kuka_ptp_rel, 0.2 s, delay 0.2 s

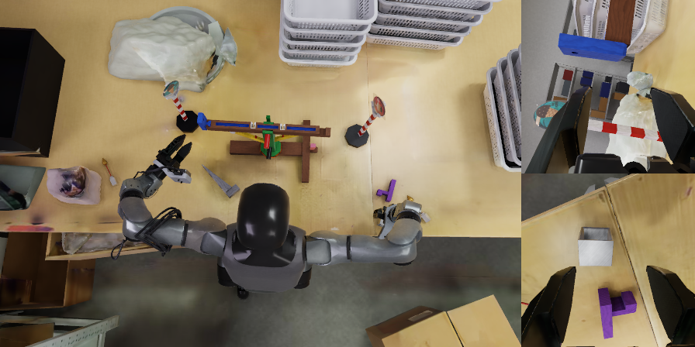R joints -36 -108 67 5 -69 -45 -9, 129 -366 57, 3 4 -100, 29 96 5, 56. L joints -51 109 -84 10 8 -54 52, 274 258 208, 83 -56 -2, -14 -17 -97, 46. Camera -48 9 1340, 21 2 -98, 10 -100 0

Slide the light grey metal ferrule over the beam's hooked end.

R: PTP_REL {A1 0.98, A2 3.85, A3 1.04, A4 3.11, A5 -0.51, A6 1.55, A7 0.32}
R: GRIP(55.9)
L: GRIP(46.7)
